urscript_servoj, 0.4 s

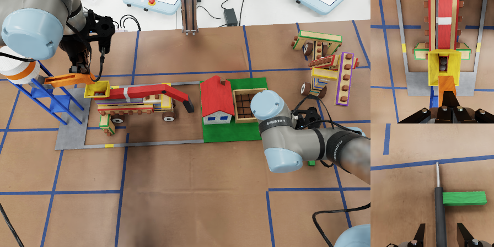R joints 93 -70 123 -140 -123 99, 465 -361 36, -3 -54 -84, -100 9 -2, 39. L joints -91 -106 -80 -84 102 87, 606 292 286, -1 20 -98, -100 -2 1, 0. Camera 192 -19 828, 41 5 -91, 0 -100 -5
servoj([1.6230, -1.2250, 2.1486, -2.4409, -2.1525, 1.7290]) # right
rq_move(142) # right
servoj([-1.5877, -1.8498, -1.3979, -1.4713, 1.7877, 1.5262]) # left
rq_move(255) # left

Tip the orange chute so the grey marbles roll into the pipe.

servoj([1.6063, -1.1984, 2.1656, -2.4896, -2.1542, 1.7103]) # right
rq_move(141) # right
servoj([-1.5677, -1.8340, -1.3366, -1.5376, 1.7872, 1.5468]) # left
rq_move(254) # left
